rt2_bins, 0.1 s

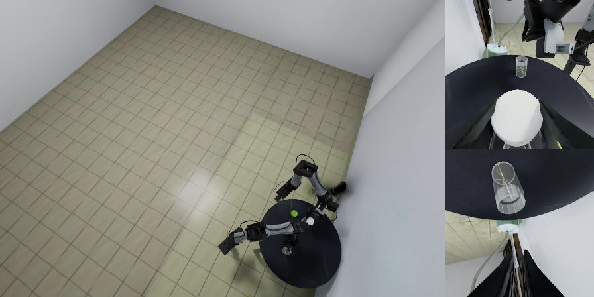R 287 -64 550, 55 -36 -76, 75 60 25, 14. L 262 171 553, 19 -94 -29, -98 -21 2, 48. Camera 40 -434 2056, -36 30 -88, 65 76 0

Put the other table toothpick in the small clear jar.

0 127 125 129 137 129 125 219 133 118 125 128 129 119 159
